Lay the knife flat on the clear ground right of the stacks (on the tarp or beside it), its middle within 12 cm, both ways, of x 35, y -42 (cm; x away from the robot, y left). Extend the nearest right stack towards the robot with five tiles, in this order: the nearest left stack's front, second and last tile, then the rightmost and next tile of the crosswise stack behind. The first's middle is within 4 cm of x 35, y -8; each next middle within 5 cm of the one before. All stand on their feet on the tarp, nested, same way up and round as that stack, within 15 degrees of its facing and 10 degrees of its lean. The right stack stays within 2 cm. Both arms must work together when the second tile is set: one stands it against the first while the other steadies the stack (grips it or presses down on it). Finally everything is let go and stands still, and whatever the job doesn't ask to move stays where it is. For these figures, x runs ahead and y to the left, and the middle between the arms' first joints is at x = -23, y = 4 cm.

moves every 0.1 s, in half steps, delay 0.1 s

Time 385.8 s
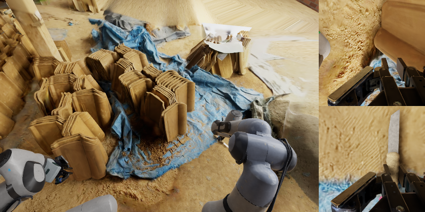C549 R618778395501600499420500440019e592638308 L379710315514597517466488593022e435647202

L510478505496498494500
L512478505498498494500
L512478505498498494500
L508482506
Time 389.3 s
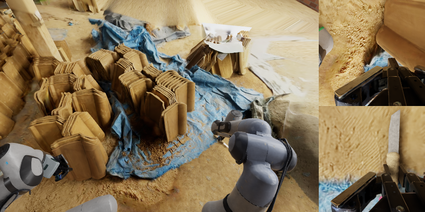C549 R618778395501600499420500440019e592638308 L380707315517597515465491593001e435643205

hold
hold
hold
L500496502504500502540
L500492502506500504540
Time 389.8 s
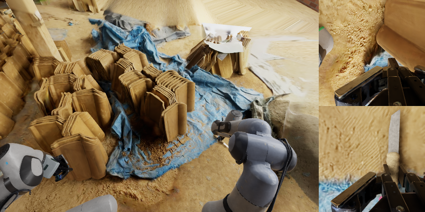C549 R618778395501600499420500440019e592638308 L380708315517597515465491593001e435644205

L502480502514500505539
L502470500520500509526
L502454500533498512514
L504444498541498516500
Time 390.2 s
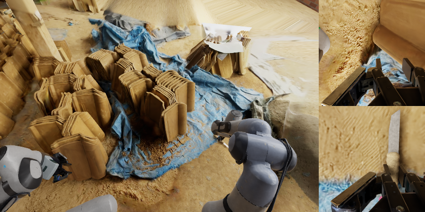C549 R618778395501600499420500440019e592638308 L380705316515597521466485593040e437648202

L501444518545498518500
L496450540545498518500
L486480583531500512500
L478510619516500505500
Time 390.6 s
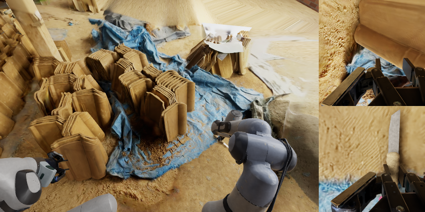C549 R618778395501600499420500440019e592638308 L378695320505589545467459585041e440658196

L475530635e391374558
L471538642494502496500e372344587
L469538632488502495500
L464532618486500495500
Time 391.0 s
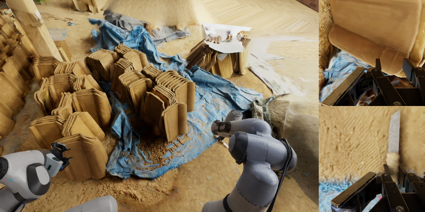C549 R618778395501600499420500440019e592638308 L376699338505586551469453582041e431650200

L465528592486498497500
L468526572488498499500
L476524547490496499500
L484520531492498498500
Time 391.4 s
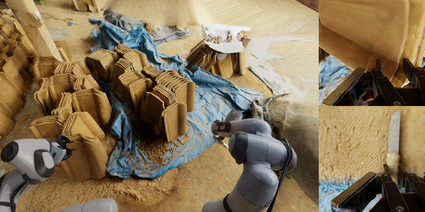C549 R618778395501600499420500440020e592638308 L373703348505587548469456584041e422638209

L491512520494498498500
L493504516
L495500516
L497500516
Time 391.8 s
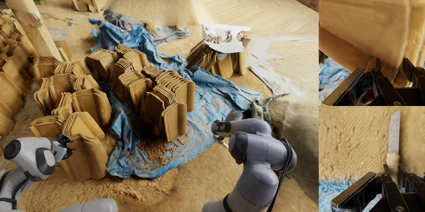C549 R618778395501600499420500440020e592638308 L372705349505588547468457584041e421635212

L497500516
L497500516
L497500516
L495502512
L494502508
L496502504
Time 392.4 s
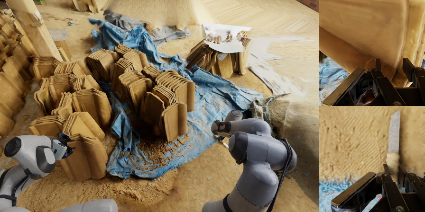C549 R618778395501600499420500440020e592638308 L372705351505589546468458585041e419634214

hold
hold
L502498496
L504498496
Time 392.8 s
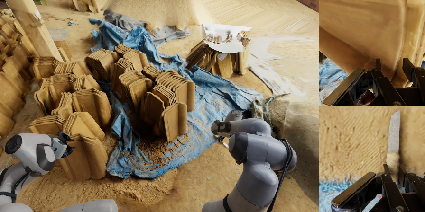C549 R618778395501600499420500440020e592638308 L371705352505589545468459585041e419632215

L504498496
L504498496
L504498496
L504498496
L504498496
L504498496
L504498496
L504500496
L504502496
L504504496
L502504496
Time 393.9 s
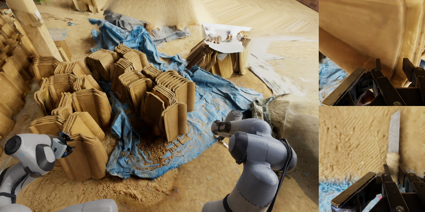C549 R618778395501600499420500440020e592638308 L372704352505589546468458585041e419633215

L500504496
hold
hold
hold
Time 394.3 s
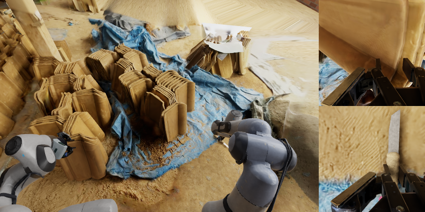C549 R618778395501600499420500440020e592638308 L372705351506589546468458585041e419633214

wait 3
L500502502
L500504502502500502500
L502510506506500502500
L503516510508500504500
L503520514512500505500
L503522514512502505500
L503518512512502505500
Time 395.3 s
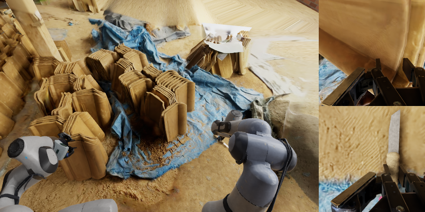C549 R618778395501600499420500440020e592638308 L372707352504587548467456583041e419633214

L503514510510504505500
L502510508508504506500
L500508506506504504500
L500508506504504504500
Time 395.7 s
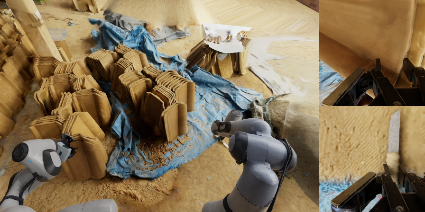C549 R618778395501600499420500440020e592638308 L373710353503586551467452581041e419634214

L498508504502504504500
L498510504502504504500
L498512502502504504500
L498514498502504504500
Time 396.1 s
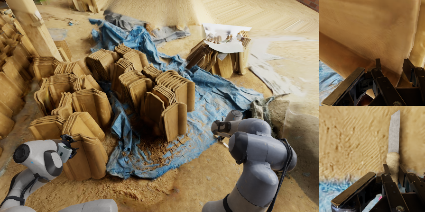C549 R618778395501600499420500440020e592638308 L373711353503585552467452581041e419634214

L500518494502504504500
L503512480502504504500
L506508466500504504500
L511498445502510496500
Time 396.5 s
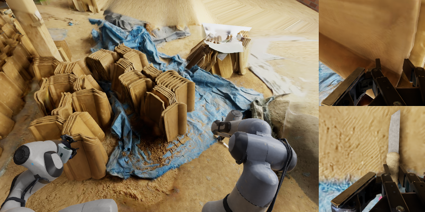C549 R618778395501600499420500440020e592638308 L373711352503585553467451581041e420636211

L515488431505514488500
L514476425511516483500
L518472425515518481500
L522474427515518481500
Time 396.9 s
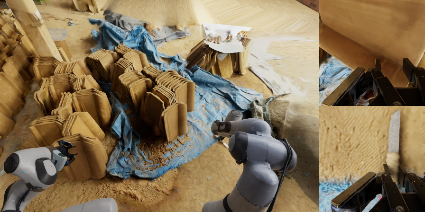C549 R618778395501600499420500440020e592638308 L374711343511584553467453582041e423642205

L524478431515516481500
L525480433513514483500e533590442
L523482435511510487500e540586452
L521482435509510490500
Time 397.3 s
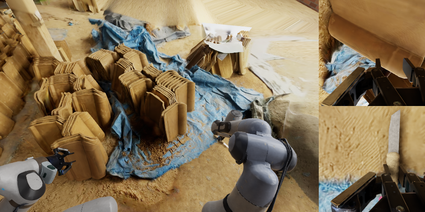C549 R618778395501600499420500440020e592638308 L378708331526579556468452582041e428656195

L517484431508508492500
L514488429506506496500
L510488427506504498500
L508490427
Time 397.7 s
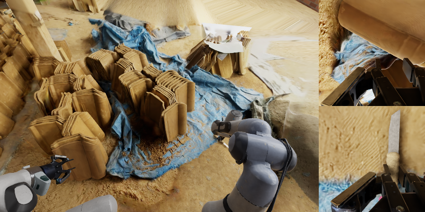C549 R618778395501600499420500440020e592638308 L382706321533576557469452582041e436666191

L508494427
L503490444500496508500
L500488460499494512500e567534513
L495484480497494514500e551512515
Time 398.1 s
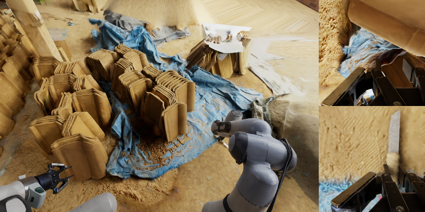C549 R618778395501600499420500440020e592638308 L384704313533574558469451581041e444673190

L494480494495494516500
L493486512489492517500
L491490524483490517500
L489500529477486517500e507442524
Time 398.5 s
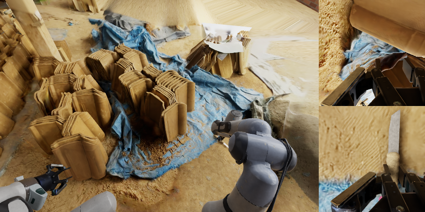C549 R618778395501600499420500440020e592638308 L383702311526578557470451582041e450675192

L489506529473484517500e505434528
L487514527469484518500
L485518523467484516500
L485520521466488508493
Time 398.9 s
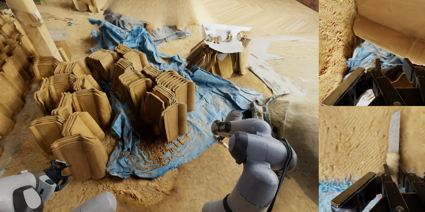C549 R618778395501600499420500440020e592638308 L383703314512588547469458586041e452670195

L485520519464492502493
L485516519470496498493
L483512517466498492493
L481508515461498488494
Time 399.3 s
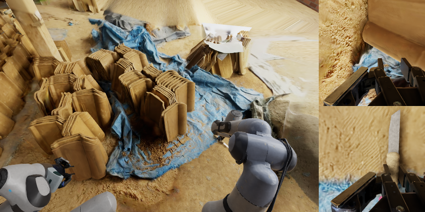C549 R618778395501600499420500440020e592638308 L384706315510593536467469589034e450662198

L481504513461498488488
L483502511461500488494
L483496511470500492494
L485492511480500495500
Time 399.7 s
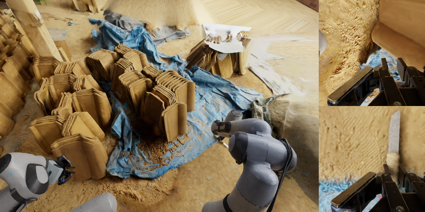C549 R618778395501600499420500440020e592638308 L383709315515596523466483592022e444650203

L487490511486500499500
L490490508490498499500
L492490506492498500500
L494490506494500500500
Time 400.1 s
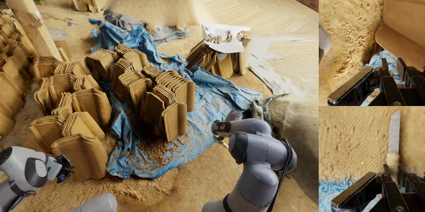C549 R618778395501600499420500440020e592638308 L382709315516597518465488593022e442644207

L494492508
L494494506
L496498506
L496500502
